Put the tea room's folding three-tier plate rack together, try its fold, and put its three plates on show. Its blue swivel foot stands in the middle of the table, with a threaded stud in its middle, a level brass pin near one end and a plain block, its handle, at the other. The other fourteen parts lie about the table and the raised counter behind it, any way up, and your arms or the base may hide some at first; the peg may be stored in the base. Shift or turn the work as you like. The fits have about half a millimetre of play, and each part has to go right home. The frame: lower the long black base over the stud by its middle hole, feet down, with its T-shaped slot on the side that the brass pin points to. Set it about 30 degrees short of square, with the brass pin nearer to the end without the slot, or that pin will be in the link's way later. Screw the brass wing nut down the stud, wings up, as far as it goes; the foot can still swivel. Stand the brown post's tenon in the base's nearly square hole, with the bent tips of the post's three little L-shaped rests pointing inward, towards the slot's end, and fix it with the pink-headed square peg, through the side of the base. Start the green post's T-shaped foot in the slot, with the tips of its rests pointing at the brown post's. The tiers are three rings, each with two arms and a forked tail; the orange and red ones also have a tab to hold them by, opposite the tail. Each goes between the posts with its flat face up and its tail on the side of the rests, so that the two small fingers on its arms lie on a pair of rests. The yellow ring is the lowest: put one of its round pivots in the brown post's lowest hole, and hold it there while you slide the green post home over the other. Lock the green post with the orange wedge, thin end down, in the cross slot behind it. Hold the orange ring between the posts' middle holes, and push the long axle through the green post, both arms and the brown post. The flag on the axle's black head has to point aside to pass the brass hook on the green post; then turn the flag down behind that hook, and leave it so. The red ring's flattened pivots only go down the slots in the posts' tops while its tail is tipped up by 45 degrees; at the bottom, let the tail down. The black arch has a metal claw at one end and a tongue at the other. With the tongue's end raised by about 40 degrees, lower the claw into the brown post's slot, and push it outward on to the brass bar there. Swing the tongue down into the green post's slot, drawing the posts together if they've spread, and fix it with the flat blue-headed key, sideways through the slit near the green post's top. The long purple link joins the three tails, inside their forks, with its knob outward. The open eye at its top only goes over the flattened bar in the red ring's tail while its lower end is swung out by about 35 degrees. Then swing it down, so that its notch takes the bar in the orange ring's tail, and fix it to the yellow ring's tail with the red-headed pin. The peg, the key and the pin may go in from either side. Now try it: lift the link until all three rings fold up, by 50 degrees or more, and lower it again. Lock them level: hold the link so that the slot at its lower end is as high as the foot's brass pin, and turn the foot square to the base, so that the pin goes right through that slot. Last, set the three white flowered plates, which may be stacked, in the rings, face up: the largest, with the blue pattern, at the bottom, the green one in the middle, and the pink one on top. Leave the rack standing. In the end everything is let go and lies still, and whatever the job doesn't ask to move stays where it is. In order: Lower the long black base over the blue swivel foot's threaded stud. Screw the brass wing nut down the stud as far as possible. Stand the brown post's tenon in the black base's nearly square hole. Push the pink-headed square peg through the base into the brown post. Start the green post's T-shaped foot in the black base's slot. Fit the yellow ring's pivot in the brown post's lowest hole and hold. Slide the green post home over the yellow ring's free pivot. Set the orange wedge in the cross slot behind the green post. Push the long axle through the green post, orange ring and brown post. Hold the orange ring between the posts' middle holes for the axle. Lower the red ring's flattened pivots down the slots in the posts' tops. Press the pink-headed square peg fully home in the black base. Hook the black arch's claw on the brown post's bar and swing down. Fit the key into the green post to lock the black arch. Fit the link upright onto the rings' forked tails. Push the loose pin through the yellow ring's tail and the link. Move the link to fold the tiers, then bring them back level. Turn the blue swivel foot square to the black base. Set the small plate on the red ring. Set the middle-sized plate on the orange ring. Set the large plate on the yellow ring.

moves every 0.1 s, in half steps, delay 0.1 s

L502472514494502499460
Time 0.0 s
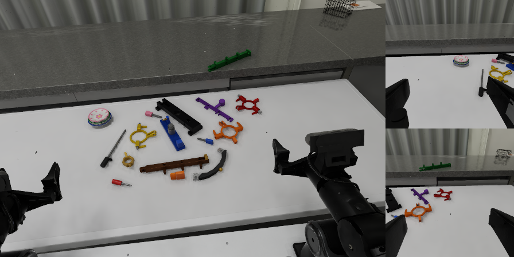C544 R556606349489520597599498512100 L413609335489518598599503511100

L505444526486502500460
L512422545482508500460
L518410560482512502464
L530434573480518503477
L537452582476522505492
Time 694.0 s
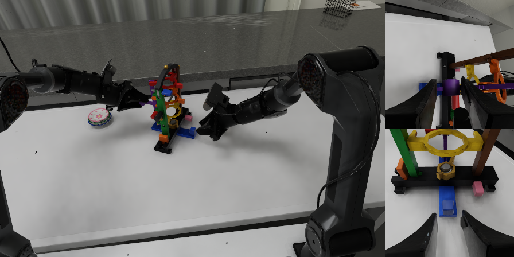C544 R502637391426562525531498595027 L462623407577553534562426475032

R467468436512488500500
R463474434512488498500
R463476434514490498500
R465480430514490498500
R468484425514490496500
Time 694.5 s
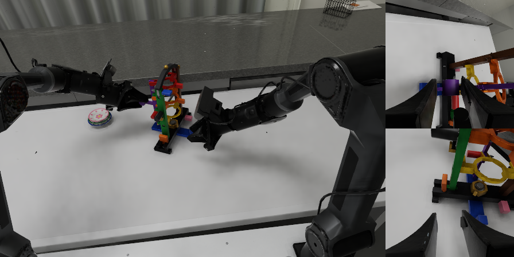C544 R495629377424560523521490597027 L462623407577553534562426475032

R470488423514490496500
R481494448508494497500
R485504447505494495500 L494494497
R486512437503494494500 L485490494
R484518423503494494500 L481486490
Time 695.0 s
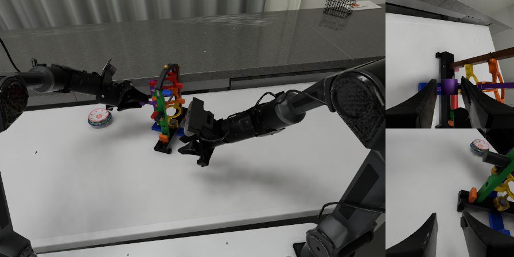C544 R489626361423561522512481597027 L462622406578553534562425474032

R487516443503496496500 L483494492
R483538462496504488500 L472494485
R476560471490510483500 L463490481
R483556480490510485500 L469494482
R474544499502510484500 L464490472499498510500
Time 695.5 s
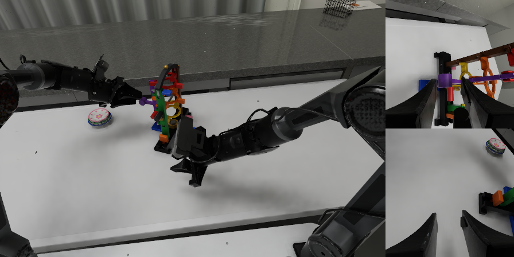C544 R485630352426564522511479597027 L457618405578552535561426473032

R460532517516510484500 L459488463500494516500
R448518521526506481500 L451484448503488526500
R442508520530502480500 L442486443506484533500
R442502503524496481500 L440492439507480537500
R440502492518492484500 L438498440507478539500
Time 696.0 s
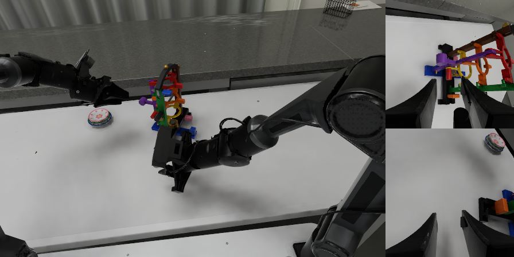C544 R476633354436569535512464592027 L449610393568561541573437473032

R452502488512492486500 L448506454504480532500
R440498490507492493500 L448508456504482532500
R424494492504494498500 L445508453504480532500
R422492492 L446510455504480532500
R420490504501500504500 L444510459506480531500
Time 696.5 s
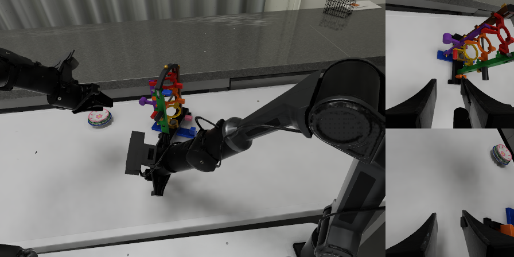C544 R463632351439570535508461592027 L443604378552570548585453477032

R418486519499504510500 L443510461506478531500
R411484528498508514500 L440510459508478533500
R434486521499504510500 L449514480505482526500
R442486532500506512500 L451514482506484528500
R439484546500512516500 L451510478506484531500
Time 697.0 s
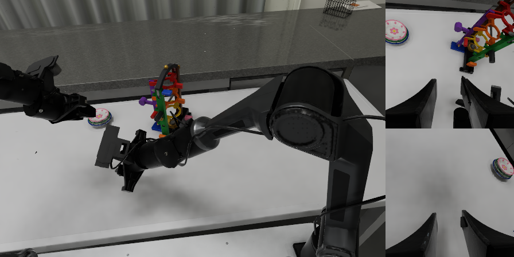C544 R450631354436568536515465593027 L437601367539574555592466481032

R431480559499516522500 L446506469509484535500
R450478547502512518500 L452510488508486527500
R455474558503516520500 L449506493510486529500
R455468572505518524500 L444502487510486533500
R452466581503520526500 L441498483513486537500
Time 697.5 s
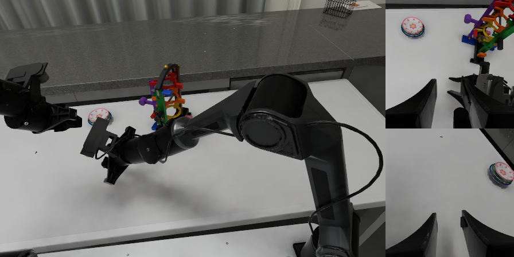C544 R440632361434564539527472592027 L432598356525576560597480486032

R455466591504524528500 L435494484513484539500
R458464594504524530500 L432490487515484538500
R463462589506524529500 L433488495515484536500
R468460593506524529500 L449494513512490527500
R470458595506524531500 L464500531509494521500
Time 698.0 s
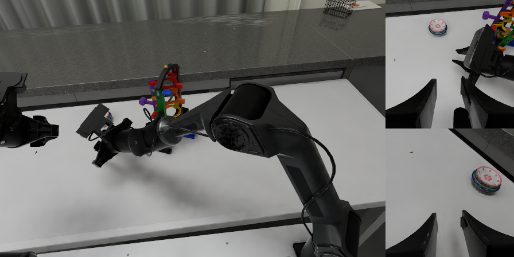C544 R431633378433556549547481586027 L423593345504574567600498495032

R475456586508522529500 L475504540506498517500
R481456587508522531500 L477506543506500515500
R483454587510522531500 L477506543506500515500
R487450568509516525500 L478506545506500515500
R492450564511514523500 L479500543508500513500
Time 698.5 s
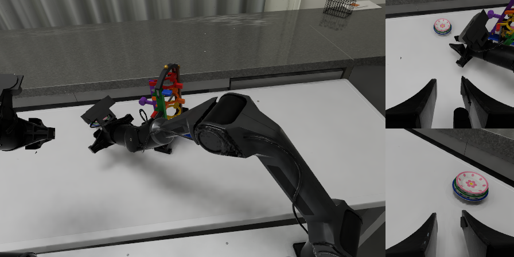C544 R428637393434548558562492578027 L422594345502575567600501496032

R491448558513512523500 L487498538509500509500
R493446557513512523500 L491494527509500505500
R494444549515510520500 L496492519508500503500
R495444543514508518500 L497494510
R495442537516506516500 L499496504
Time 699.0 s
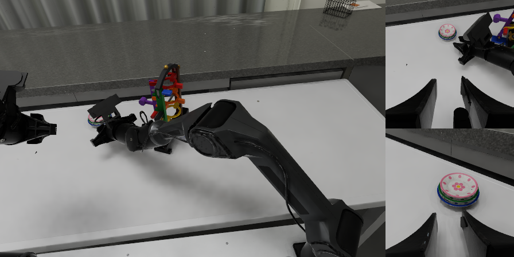C544 R428640399436545562569498573027 L420594349499572569600505496032

R494442533516504514500
R494442533518504514500
R494440531518504514500
R494440531518504514500
R493436527518502512500
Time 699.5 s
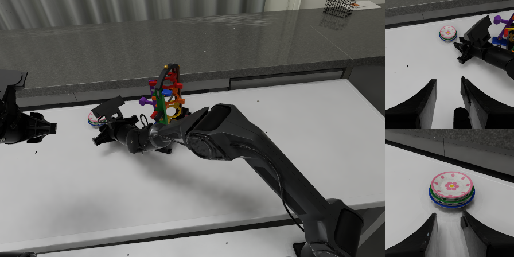C544 R428642403437543564572502570027 L420593349499572569600506496032

R493432523517500510500
R495428521519500510500
R494426519519500510500
R494428517519498510500
R494428517519498508500
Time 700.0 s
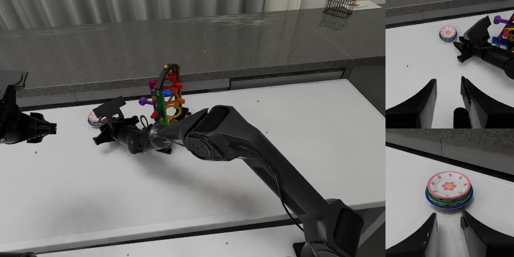C544 R428643404437542565573502569027 L420594349499572569600506496032

R494436515515498508500
R495448511511500507500
R497464504507500505500
R498482500
R500494498
